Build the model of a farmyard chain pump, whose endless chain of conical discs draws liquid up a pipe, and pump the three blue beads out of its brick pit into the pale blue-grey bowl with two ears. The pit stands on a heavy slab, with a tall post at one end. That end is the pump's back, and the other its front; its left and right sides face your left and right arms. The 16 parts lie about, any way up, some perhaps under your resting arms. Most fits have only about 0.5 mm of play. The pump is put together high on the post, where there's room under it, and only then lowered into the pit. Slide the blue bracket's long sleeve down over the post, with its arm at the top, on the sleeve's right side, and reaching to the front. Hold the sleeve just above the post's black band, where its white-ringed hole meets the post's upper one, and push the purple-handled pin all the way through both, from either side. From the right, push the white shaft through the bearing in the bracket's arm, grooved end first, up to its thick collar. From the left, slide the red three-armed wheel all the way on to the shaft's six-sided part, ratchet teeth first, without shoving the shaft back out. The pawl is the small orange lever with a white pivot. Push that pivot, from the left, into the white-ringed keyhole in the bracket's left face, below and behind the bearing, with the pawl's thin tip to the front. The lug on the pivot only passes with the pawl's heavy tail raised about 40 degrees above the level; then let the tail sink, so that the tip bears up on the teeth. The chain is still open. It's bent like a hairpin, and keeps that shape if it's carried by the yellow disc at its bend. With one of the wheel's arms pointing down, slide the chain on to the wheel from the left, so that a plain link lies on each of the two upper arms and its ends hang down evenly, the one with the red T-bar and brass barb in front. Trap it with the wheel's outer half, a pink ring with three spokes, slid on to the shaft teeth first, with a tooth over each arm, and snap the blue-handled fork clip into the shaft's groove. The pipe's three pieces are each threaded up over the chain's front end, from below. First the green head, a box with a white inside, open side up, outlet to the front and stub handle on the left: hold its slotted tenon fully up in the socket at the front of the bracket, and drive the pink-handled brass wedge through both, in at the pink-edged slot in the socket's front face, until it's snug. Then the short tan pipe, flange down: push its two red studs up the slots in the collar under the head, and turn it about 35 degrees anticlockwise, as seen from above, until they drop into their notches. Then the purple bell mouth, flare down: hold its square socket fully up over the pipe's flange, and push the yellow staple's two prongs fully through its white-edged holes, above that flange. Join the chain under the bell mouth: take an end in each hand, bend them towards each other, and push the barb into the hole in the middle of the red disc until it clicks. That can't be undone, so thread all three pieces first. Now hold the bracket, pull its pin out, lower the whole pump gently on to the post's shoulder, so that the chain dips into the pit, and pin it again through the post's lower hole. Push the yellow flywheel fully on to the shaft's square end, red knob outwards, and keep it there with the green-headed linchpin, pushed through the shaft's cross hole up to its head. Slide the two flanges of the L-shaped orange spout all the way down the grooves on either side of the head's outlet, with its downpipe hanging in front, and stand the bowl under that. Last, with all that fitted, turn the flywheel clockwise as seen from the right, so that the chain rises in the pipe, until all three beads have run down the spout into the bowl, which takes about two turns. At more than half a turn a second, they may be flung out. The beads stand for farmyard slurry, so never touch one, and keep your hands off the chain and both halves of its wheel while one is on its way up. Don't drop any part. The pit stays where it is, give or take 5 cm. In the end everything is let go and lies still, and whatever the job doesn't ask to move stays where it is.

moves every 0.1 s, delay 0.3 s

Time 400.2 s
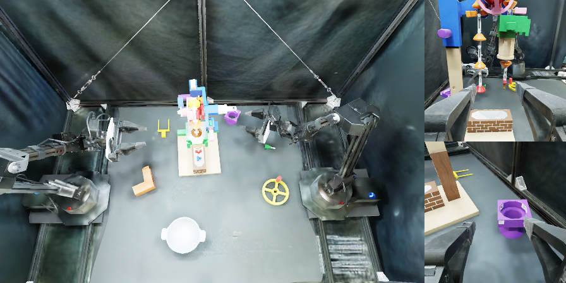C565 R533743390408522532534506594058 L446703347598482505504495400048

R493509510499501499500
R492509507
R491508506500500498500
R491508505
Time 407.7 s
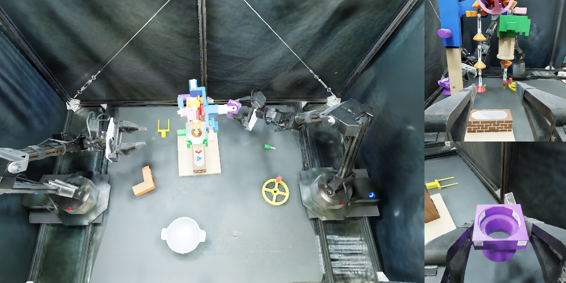C565 R521739402410526535537503593055 L446703347598482505504495400048

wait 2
R495499492505494497490
R489498484510488494490
R486497480513485492490
R485497478514483492490
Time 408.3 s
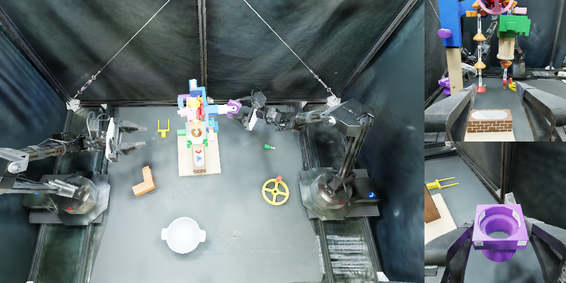C565 R521739401410526534536503593055 L446703347598482505504495400048

R485495478515483493490
R485495480516483493490
R486496480516483493490
R487496480516483494490
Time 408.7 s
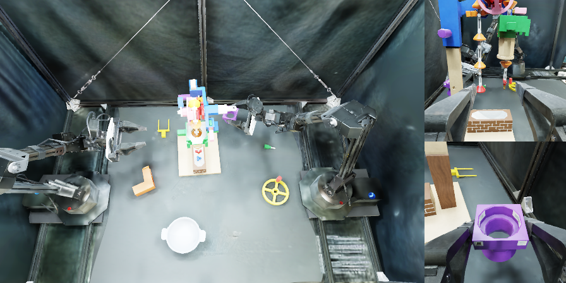C565 R517740394407530522519487597055 L446703347598482505504495400048

R489496480516483494490
R490496482516483494490
R491498482516483495490
R491499482517483495490
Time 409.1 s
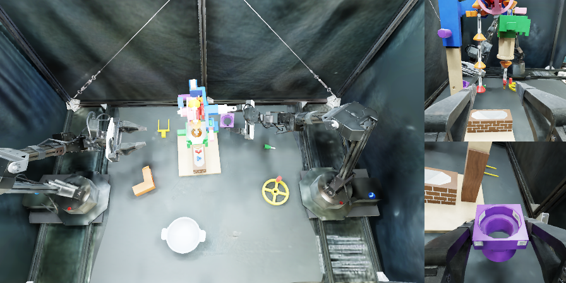C565 R514739385407536508497469595055 L446703347598482505504495400048

R493499482516483495490
R494498483516483495490
R495499485517484496490
R496500485517484496490
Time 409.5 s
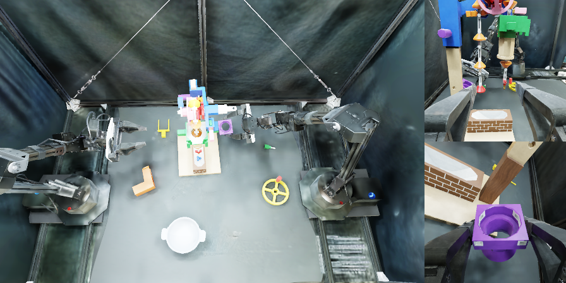C565 R512740378409542496475454585055 L446703347598482505504495400048

R497501486516484496490
R497501486516483496490
R498501488516483496490
R499501488516483496490
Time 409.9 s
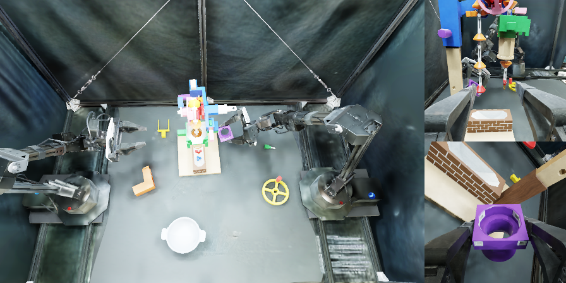C565 R512740371414548486456441568055 L446703347598482505504495400048

R500501489516483496490
R500502490516484497490
R499501495511489498490
R499501497510491498490
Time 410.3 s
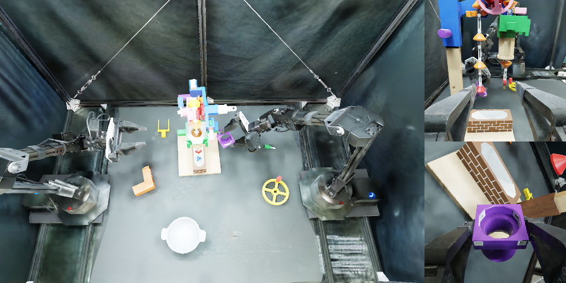C565 R513742365420556478441433545055 L446703347598482505504495400048

R500500497511490498490
R500500497511490499490
R500501497511489499490
R500501497511489498490
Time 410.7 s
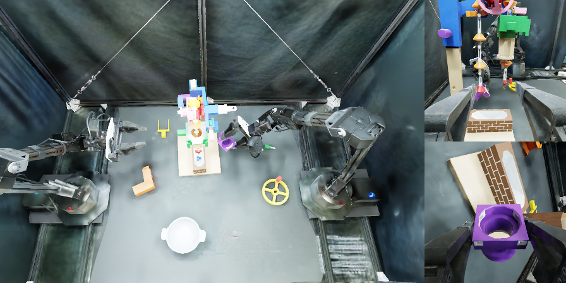C565 R514743362426562474433431526055 L446703347598482505504495400048

R500501497511489498490
R499499500508493499490
R498499502504497500490
R496498504
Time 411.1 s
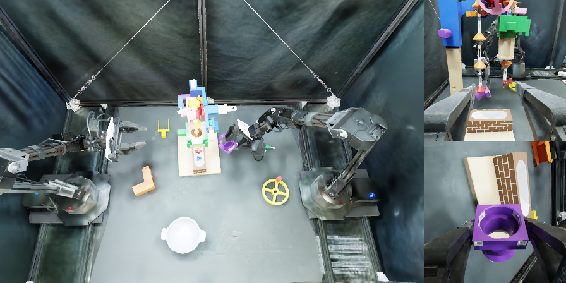C565 R515744359431567473429430508055 L446703347598482505504495400048

R495498504
R496498503
R496498503
R497499502
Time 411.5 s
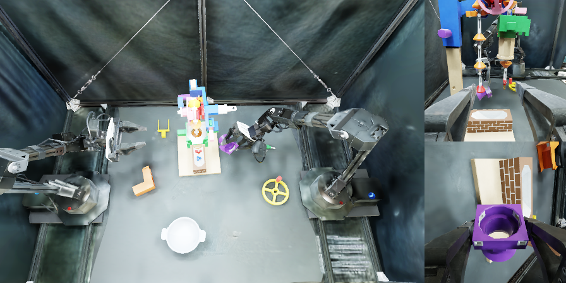C565 R516744359433569472428431502055 L446703347598482505504495400048

R498500502
hold
hold
hold
